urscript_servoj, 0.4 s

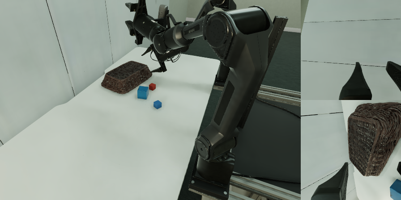R joints 12 103 -34 12 -33 93, 413 -234 128, 84 9 -54, -54 13 -83, 99. L joints -40 86 -55 -12 -38 102, 381 20 437, 82 -54 17, 14 -9 -99, 56. Camera 37 673 588, 30 -75 -59, -93 -37 0
servoj([0.2080, 1.7987, -0.5945, 0.2173, -0.5836, 1.6248]) # right
rq_move(1) # right
servoj([-0.6990, 1.4976, -0.9597, -0.2017, -0.6570, 1.7741]) # left
rq_move(113) # left

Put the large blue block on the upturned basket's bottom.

servoj([0.2549, 1.7752, -0.6485, 0.1733, -0.4355, 1.5153]) # right
rq_move(55) # right
rq_move(111) # left
